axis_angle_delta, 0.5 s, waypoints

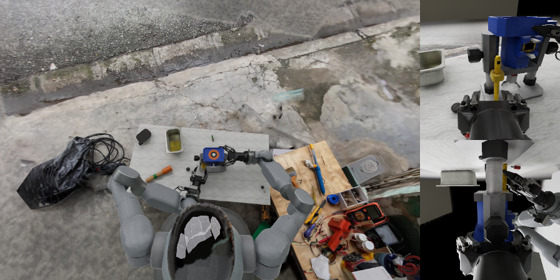R 460 -16 404, -9 98 19, -100 -9 0, 81. L 421 58 263, 87 -12 -47, -14 -99 0, 51. Camera 61 -6 1553, 39 2 -92, 8 -100 1

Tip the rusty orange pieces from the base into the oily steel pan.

right position: 0.0 0.0 0.0; gripper: 3.9
left position: 2.1 -0.3 -0.5; rotation: -0.06 0.01 1.00 8.5; gripper: 5.2
